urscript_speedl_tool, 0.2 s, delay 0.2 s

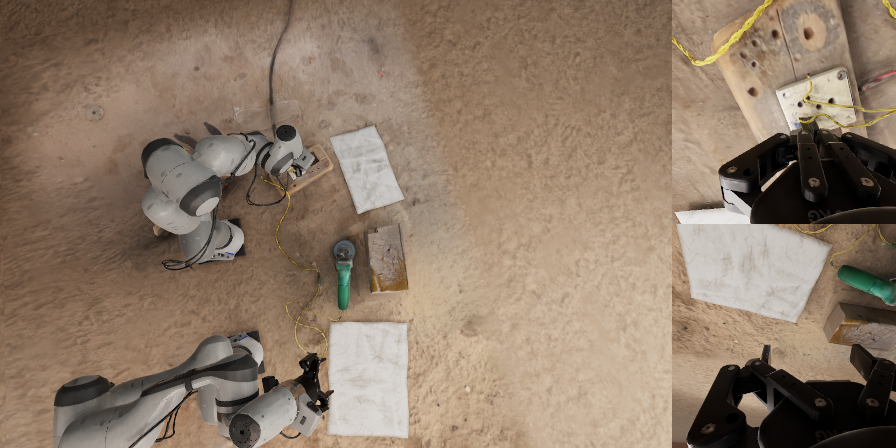R -26 998 -266, 48 88 8, -24 4 97, 87. L -169 1327 507, 1 100 0, -20 0 98, 5. Camera 1406, 0 98 19, 100 0 0

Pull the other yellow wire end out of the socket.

speedl(in_tool([0.000, 0.000, 0.000, 0.00, 0.00, 0.00]), a=5) # right
rq_move(1) # right
speedl(in_tool([-0.031, -0.001, -0.074, 0.01, -0.01, -0.01]), a=5) # left
rq_move(255) # left
